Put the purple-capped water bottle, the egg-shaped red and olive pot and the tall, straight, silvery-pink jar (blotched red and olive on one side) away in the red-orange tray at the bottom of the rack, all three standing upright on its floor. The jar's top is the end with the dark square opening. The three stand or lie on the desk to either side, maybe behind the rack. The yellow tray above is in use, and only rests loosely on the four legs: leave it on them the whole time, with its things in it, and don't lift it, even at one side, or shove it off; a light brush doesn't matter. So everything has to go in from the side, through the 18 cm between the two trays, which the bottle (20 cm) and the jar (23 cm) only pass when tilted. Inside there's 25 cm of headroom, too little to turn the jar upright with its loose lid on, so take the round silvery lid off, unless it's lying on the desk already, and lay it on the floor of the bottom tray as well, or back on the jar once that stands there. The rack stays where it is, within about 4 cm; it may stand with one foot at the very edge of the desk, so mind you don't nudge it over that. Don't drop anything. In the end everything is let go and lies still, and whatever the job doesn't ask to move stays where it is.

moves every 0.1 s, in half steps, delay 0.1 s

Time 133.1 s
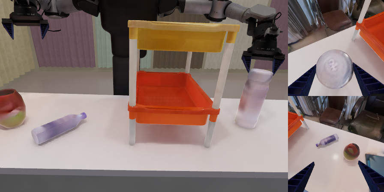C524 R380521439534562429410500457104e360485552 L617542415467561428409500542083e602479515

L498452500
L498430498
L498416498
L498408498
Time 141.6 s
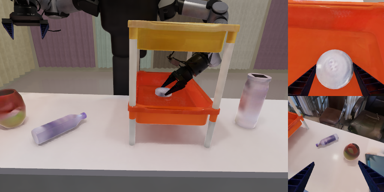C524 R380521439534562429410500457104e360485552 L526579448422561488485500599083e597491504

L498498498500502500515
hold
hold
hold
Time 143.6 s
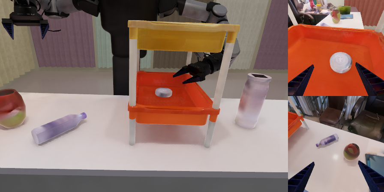C524 R380521439534562429410500457104e360485552 L543562447409531473471500596098e600493514

L530492500500494502500
L532494500502494500500
L534494498502494500500
L532494500502494500500
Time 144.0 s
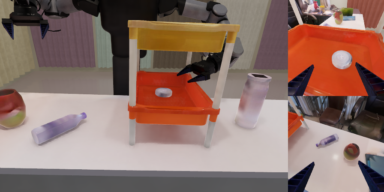C524 R380521439534562429410500457104e360485552 L548560448409530470468498595098e600492516

L532494500502492498500
L532494500502492498500
L532494500502494500500
L522496499
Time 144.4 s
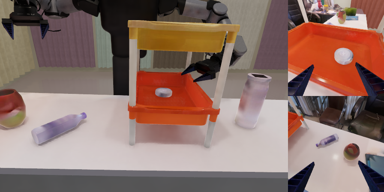C524 R380521439534562429410500457104e360485552 L555559448411530466463496593098e601490517

L524496500502496498500
L526494500502494498500
L534496500502494496500
L532496502502494496500
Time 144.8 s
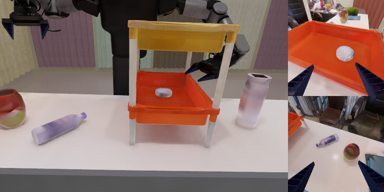C524 R380521439534562429410500457104e360485552 L560559448413532463460495592098e601489518

L532496500502494496500
L532496500
L532494500502496498500
L528496500502494498500
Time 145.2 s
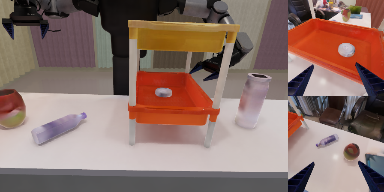C524 R380521439534562429410500457104e360485552 L565558448414534461457495590098e601488518

L524496502500496496500
L524496502500496496500
L522496499500498496500
L520498501500498496500
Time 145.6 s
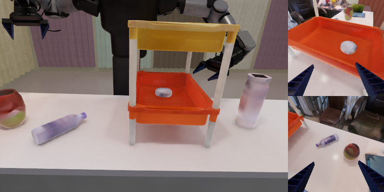C524 R380521439534562429410500457104e360485552 L570557449416536459454495589098e602487519

L518496501
L518496501500498496500
L516498499
L514498499500498498500
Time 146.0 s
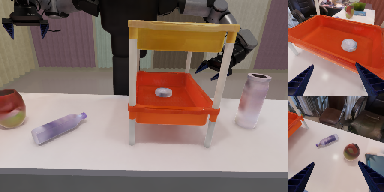C524 R380521439534562429410500457104e360485552 L573557449417538458453496588098e602486519

L512498499
L510498501500498498500
L510498501
L510498501
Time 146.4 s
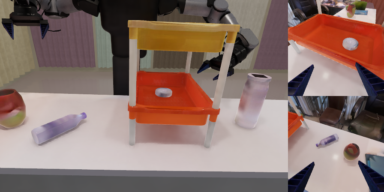C524 R380521439534562429410500457104e360485552 L575557449418539458452496588098e602486519

L510498499500498498500
L508498499
L508498501
L508496501
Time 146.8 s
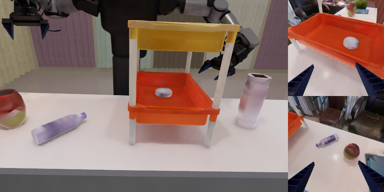C524 R380521439534562429410500457104e360485552 L577557449419539457452496587098e602485519

L508498499500498498500
L508498499
L510496501
L510496501500500498500
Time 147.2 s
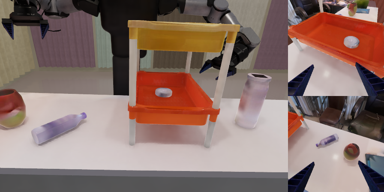C524 R380521439534562429410500457104e360485552 L578557449419540457451496587098e602485519

L506498498
L504498498
hold
hold
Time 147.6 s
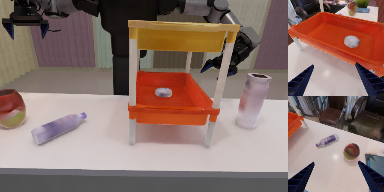C524 R380521439534562429410500457104e360485552 L579556449420541456451496587098e602485519

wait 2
L497500492496496502500e500504504
L488504469486488507500e497526508
L480510443473476516500e491556515
L485512427464462524500e484580525
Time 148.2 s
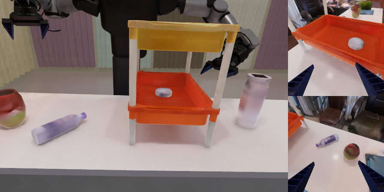C524 R380521439534562429410500457104e360485552 L578557444422534448445501584098e601489521

L513516425462446524500e475592538
L552522437467432522500e466596554
L591532464475422520500e456594565
L622546498483418519500e449584571
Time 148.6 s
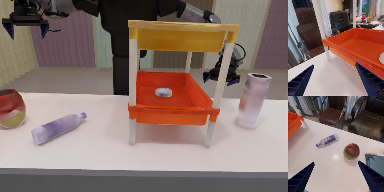C524 R380521439534562429410500457104e360485552 L587561429454503411411509546098e595508531

L636558535493420516500e445570571
L634564561501428512500e448554567
L608556567503442508500e456536555
L565536548504464504500e474520532
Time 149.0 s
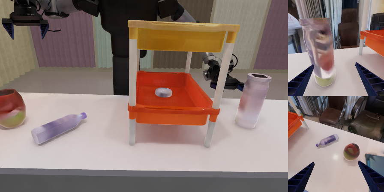C524 R380521439534562429410500457104e360485552 L610572437499499400400502501098e586520542

L525514522502486502500e489506513
L506500504
hold
hold
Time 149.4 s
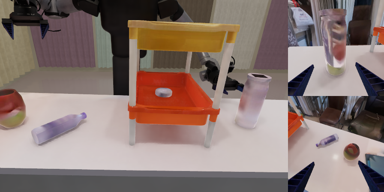C524 R380521439534562429410500457104e360485552 L616575441510500400400501490098e583522546

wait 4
L501500488500500500505
L502500476500500500505
L502500470
L502502470
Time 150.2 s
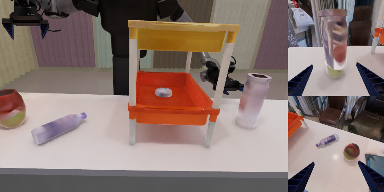C524 R380521439534562429410500457104e360485552 L616574438510499401401500490103e583522544

L502502470
L500500470
L502502472
L502502472
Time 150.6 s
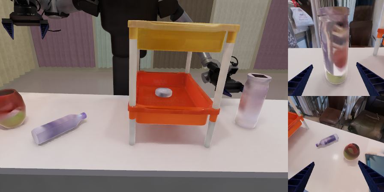C524 R380521439534562429410500457104e360485552 L617574432510499401401500490103e584524539

L501502482
L501502482
L502504476
L502500470
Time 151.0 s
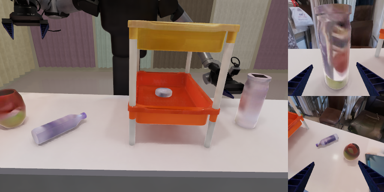C524 R380521439534562429410500457104e360485552 L617574427510499401401500490103e583524534

L500502470
L502504474
L502504474
L502504472
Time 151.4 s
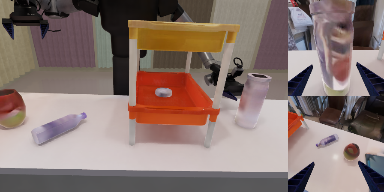C524 R380521439534562429410500457104e360485552 L618574421510499401401500490103e583525529

L500502470
L499502480
L501502484
L501504482
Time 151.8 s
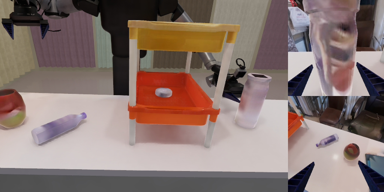C524 R380521439534562429410500457104e360485552 L618574417510499401401500490103e582526524

L499502484
L499502490
L498502496502502500460
L498502498500502500460
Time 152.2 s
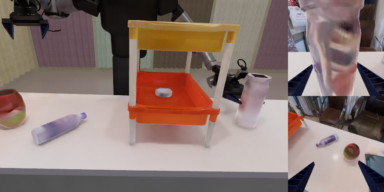C524 R380521439534562429410500457104e360485552 L619574414510500401401500490097e582526521

L500500500500500498460
L502500500500500498460
L500500500500500500460
L500500500500500500460
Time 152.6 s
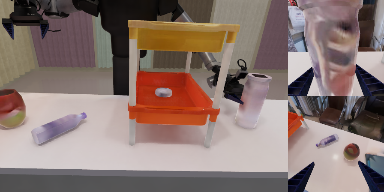C524 R380521439534562429410500457104e360485552 L619574414510500400400500490086e582526521

L500492500
L500484500
L500466500
L502448498
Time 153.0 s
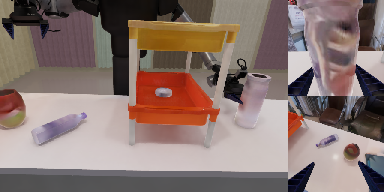C524 R380521439534562429410500457104e360485552 L618574415510502401400500490086e584524525

L500432494
L500432496
L500454496
L500476496
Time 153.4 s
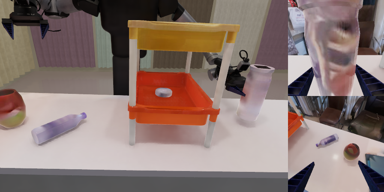C524 R380521439534562429410500457104e360485552 L618565414510501400400500490086e587521531

L500488496
L500488496
L502488496
L502488496
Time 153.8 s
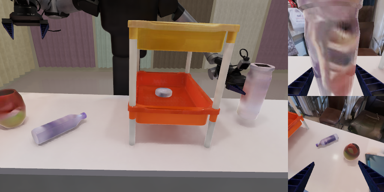C524 R380521439534562429410500457104e360485552 L618564414510501400400500490086e587520532

L502490496
L502492498
L500494498
hold
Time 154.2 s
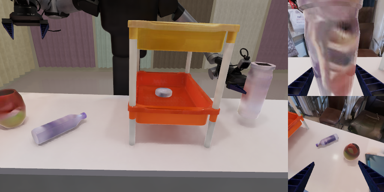C524 R380521439534562429410500457104e360485552 L619562414510500400400500490086e587520532

hold
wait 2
L498498500e502498500
L494490496500504502490e504496498
L487480491498508504490e506492494
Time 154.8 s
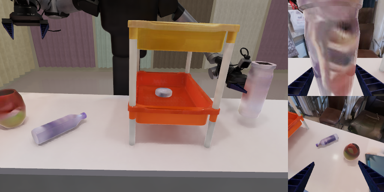C524 R380521439534562429410500457104e360485552 L618562414509500400400500491086e588520532

L483466487494512504490e509488493
L475456482492516505490e513484489
L469452480491520507490e513482487
L461448481493524510490e515478485
